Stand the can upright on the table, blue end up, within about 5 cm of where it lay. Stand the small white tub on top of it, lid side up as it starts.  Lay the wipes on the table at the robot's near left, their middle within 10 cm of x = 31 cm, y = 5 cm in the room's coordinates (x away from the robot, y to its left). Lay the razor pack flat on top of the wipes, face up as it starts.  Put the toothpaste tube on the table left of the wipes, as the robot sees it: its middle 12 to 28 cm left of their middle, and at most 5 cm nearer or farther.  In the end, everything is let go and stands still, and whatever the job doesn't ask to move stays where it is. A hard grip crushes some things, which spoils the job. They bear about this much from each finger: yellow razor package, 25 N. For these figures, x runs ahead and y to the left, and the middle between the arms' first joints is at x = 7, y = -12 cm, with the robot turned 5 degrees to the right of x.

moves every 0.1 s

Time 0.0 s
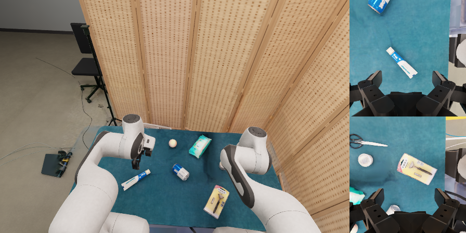C547 R587715350498600497487497401085e573629234 L463715363500600497488497401085e449629248

L501501501499501499500e500499503
L506503505498503498500e501495511
L512507510496505495500e502490524
L519510516494508493500e503485537
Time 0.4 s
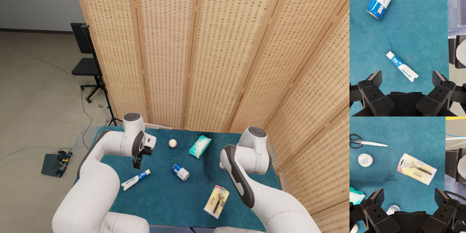C547 R587715350498600497487497401085e573629234 L466717365504600493482494402085e449626254

L524514521492510491500e504484548
L528518525491512489500e505485557
L532524528491513487500e506488565
L534529529491513486500e507493569
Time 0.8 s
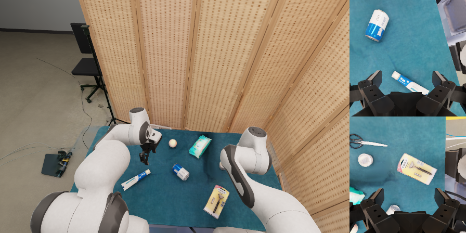C547 R587715350498600497487497401085e573629234 L478726374517596478462486408085e452622277

L536533529492512485500e508500571
L537538529493512483500e509506573
L537542528494511483500e509513573
L536546526494510483500e509520571
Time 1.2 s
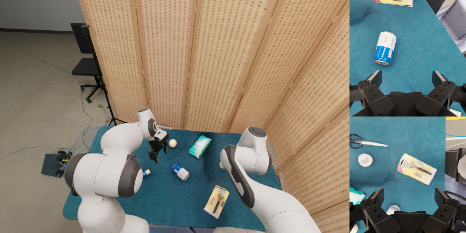C547 R587715350498600497487497401085e573629234 L493743384533587463444487418085e457625306

L534547524495508484500e509525567
L531547520496506484500e508529559
L527544516497505486500e507530550
L523540512498504488500e506529542
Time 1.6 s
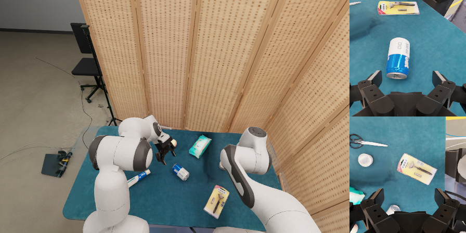C547 R587715350498600497487497401085e573629234 L506763391547576454435495425085e461636329

L519533509499503490500e506525532
L514525506499502492500e504519523
L508514504500501496500e503511513
L503504503e501504504
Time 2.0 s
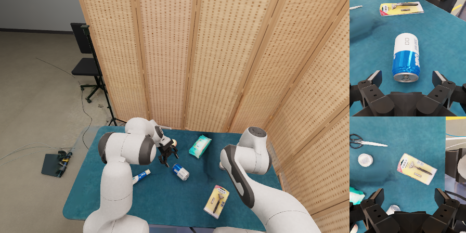C547 R587715350498600497487497401085e573629234 L510772392552571452432500426085e462643338

L502498501
hold
hold
hold
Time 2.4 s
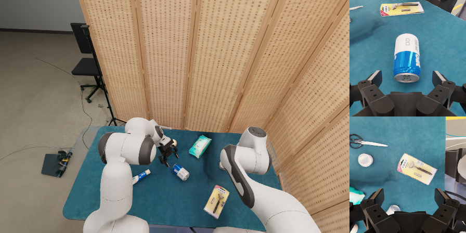C547 R587715350498600497487497401085e573629234 L511772393552571452432500426085e463643338

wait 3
L506508495
L513516490
L516520487
L515518490
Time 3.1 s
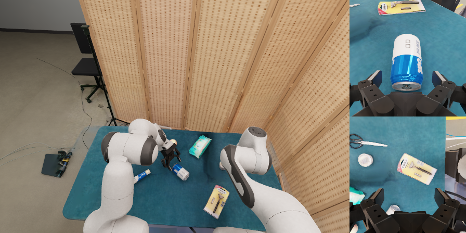C547 R587715350498600497487497401085e573629234 L515777389552571452432499426085e464644339

L510513493
L508512493
L507512493
L507510495
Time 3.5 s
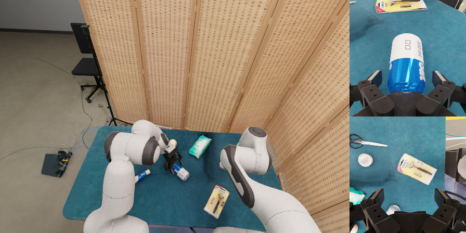C547 R587715350498600497487497401085e573629234 L518782385552571452432500426085e466646340

L506508497
L505507497
L503505498500500500460
L501503499500500500460
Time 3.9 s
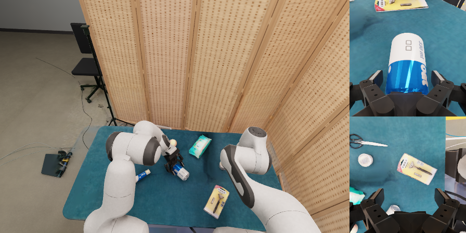C547 R587715350498600497487497401085e573629234 L520784384552571452432500426077e467647341

L500501500500500500460
L500501500500500500460
L500501500500500500460
L500501500500500500460
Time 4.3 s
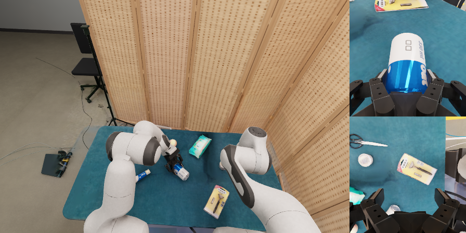C547 R587715350498600497487497401085e573629234 L521784384552571452432500426062e467646340

L500497500500500500460
L500493500
L500479500
L500464499
L499456499
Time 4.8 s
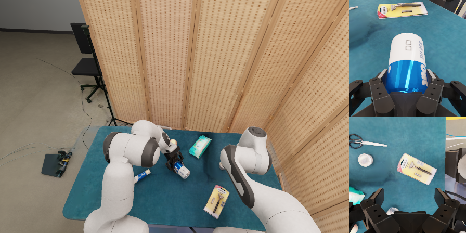C547 R587715350498600497487497401085e573629234 L521775384552571452433500426062e466643337

L498459499
L498479499
L499493498
L499501498
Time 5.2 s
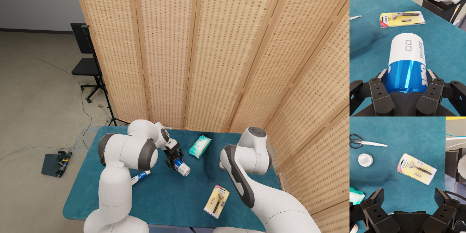C547 R587715350498600497487497401085e573629234 L520768384552571452433499426062e465638332

hold
L501497501
L501497501
L500497500
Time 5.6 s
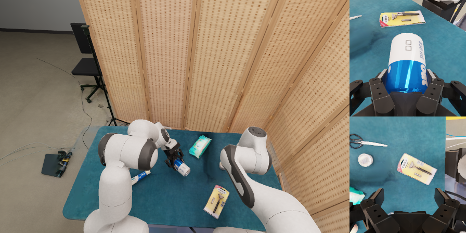C547 R587715350498600497487497401085e573629234 L521768384552571452432500426062e465638332

hold
hold
hold
hold
L500500500493491506490
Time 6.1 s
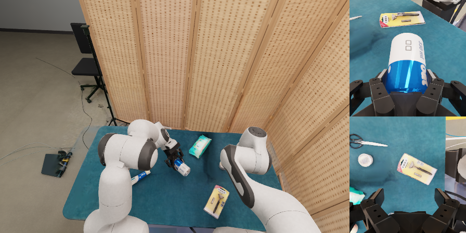C547 R587715350498600497487497401085e573629234 L520767384552571452435497424062e465638332

L500500500486482511490
L501500500479472518490
L502500500474465522490
L502500500472463524490
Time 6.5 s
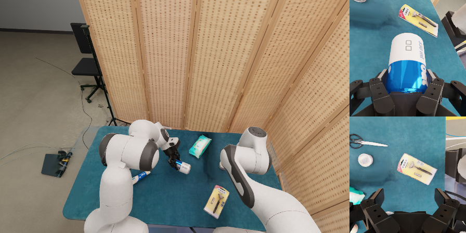C547 R587715350498600497487497401085e573629234 L520768384552570452479456413062e466638331

L502499500471463524490
L501499501471462525490
L501499502471462525490
L502500501472463524490
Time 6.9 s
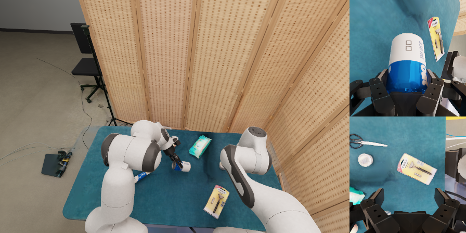C547 R587715350498600497487497401085e573629234 L520767384552571452545430445062e468638331

L501500500483477515490
L501500501483477515490
L501500501475466522490
L501500500471462525490
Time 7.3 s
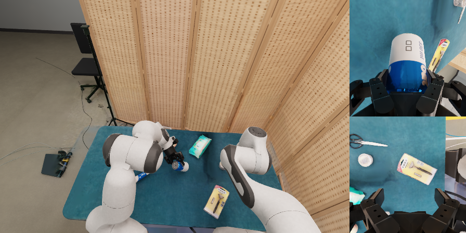C547 R587715350498600497487497401085e573629234 L520768384552571452575436487062e470638330

L502500500472464524490
L501500501483478514490
L501500502483477515490
L501501501476469520490
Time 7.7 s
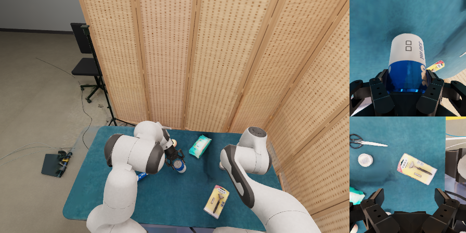C547 R587715350498600497487497401085e573629234 L520767383552571452583470546062e472638330

L501501500474467522490
L504502499483477515490
L505504499490486509490
L509509495495493504490
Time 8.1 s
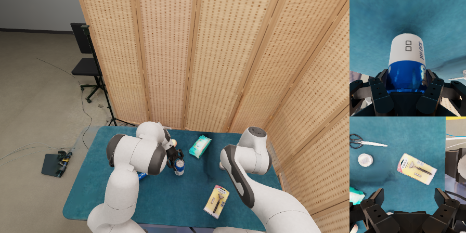C547 R587715350498600497487497401085e573629234 L521768382552571452568500573062e474639329

L511512492
L508513495
L504510498
L500506502
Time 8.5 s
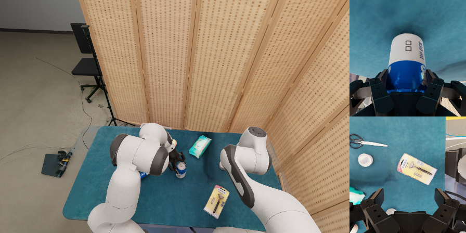C547 R587715350498600497487497401085e573629234 L524772380552571452568501574062e475640330

L501504502
L502503501501500500523
L502502501501500500523
L501501501501500500523
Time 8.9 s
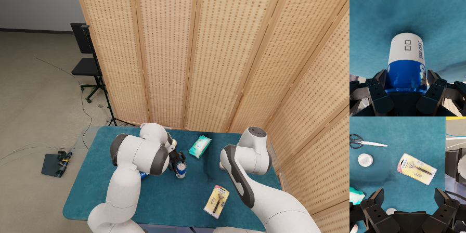C547 R587715350498600497487497401085e573629234 L524773380552571452568501574073e476640330

L500501501500500500516
L496497503500500500507
L493494506
L486484512
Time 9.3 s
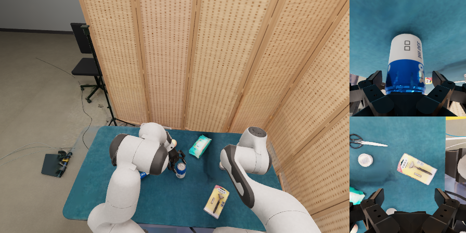C547 R587715350498600497487497401085e573629234 L522771382552571452567500574085e475640330

L482477515
L480473516
L480475515
L489487508
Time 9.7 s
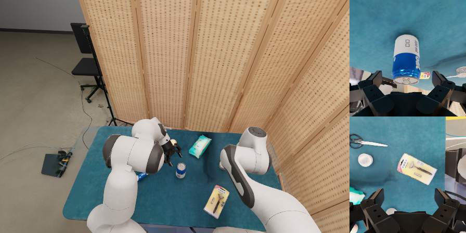C547 R587715350498600497487497401085e573629234 L516761388552571452567500574085e471638329

L497497502
L502504498
L502503499
hold
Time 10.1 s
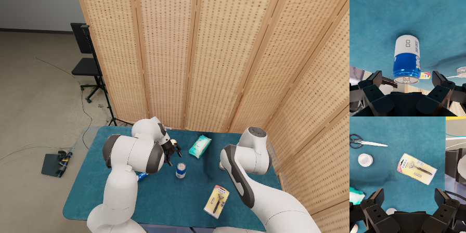C547 R587715350498600497487497401085e573629234 L515761389552571452568501574085e471638329

hold
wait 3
L496499503501501501500e498500500
L486498510504502503500e495498499
L471496521508505506500e490497499
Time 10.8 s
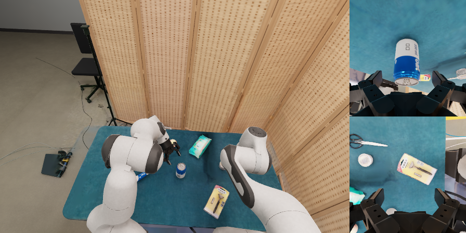C547 R587715350498600497487497401085e573629234 L511760392549574454569499572085e469637329

L457493530512506509500e485495498
L447489538515508513500e482494496
L440484543517508515500e480493495
L437479547518508516500e480494494
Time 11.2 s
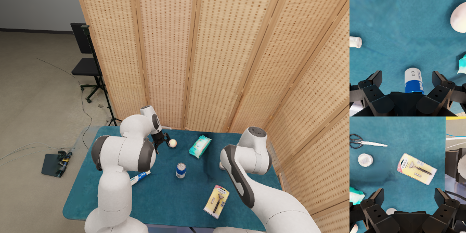C547 R587715350498600497487497401085e573629234 L489755410530591470577496563085e462635327

L434474549518508516500e481494494
L435471546517508516500e483495494
L442468541516508515500e486495493
L451470534513506513500e489496493
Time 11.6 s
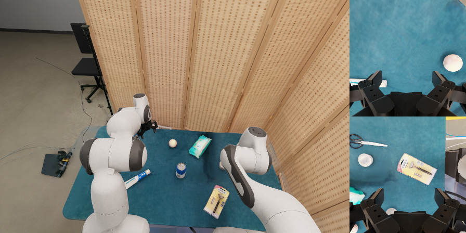C547 R587715350498600497487497401085e573629234 L463742430507599492584498554085e455632324

L463477525510504510500e492497495
L479487515506503506500e495499498
L493497505502501503500e498500499
hold
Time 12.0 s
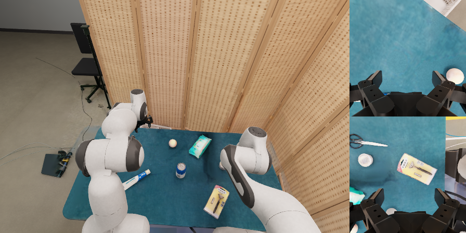C547 R587715350498600497487497401085e573629234 L456736435500600500586500551085e453632323

hold
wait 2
R500501503e500498503
R502505511e501494513
R503511523500502500500e502488528
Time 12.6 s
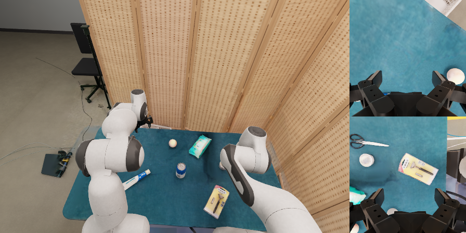C547 R587716352498600498486498401085e574628238 L456737435500600500586501551085e453632323

R505519535e504483544
R507525543500503501500e505483555
R509532547501503501500e506485563
R511539549501504500500e506490568
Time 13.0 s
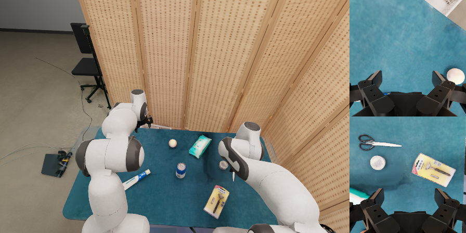C547 R591728370498600498482498402085e576622261 L456737435500600500586501551085e453632323

R512547549501504500500e507496574
R512553548500504500500e507503577
R513557544500504500500e508510575
R512559538501504499500e507516570
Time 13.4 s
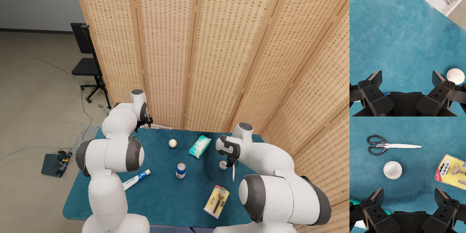C547 R596748386498600499477498403085e580623287 L456737435500600500586501551085e453632323

R511558532501503499500e507520562
R510554524501503499500e506522553
R509545518e505521543
R507533512501502499500e504517530
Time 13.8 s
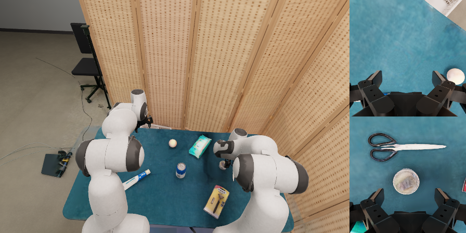C547 R601772396499600500473500404085e584632311 L456737435500600500586501551085e453632323

R504519506e502510517
R502506503e501504506
hold
hold
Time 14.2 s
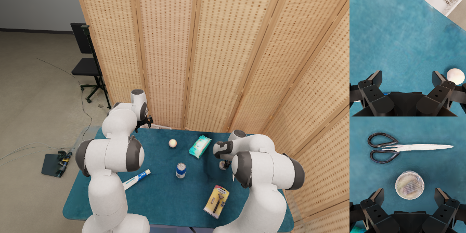C547 R602776398500600500472500404085e584634314 L456737435500600500586501551085e453632323

hold
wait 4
R499509500
R499518500
R499524501
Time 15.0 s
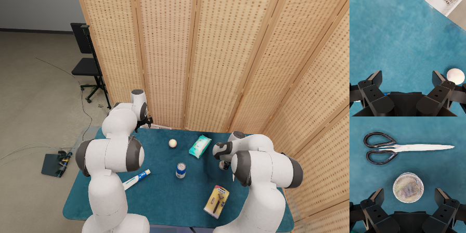C547 R602780397500600500472500404085e584636316 L456737435500600500586501551085e453632323

R499521502
R499514502
R499512501
R500511501
